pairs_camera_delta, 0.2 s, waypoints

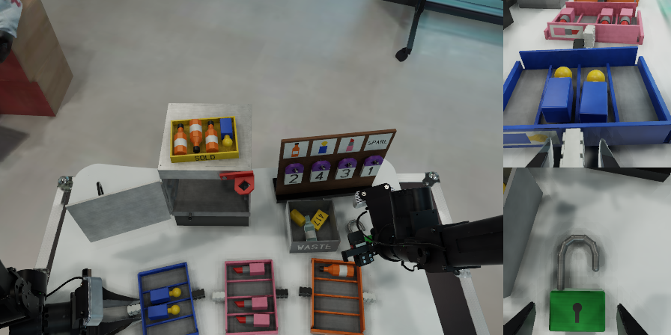R 227 140 813, -16 11 98, 95 -25 19, 54. L -214 258 755, 92 0 40, 24 80 -55, 30. Camera 780, 1 -58 -82

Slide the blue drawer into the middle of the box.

R: position x=+0 y=+0 z=+0 grip=-1 | L: position x=+1 y=-2 z=-1 rotation rx=+0.3 ry=+0.3 rz=-0.5 grip=+1
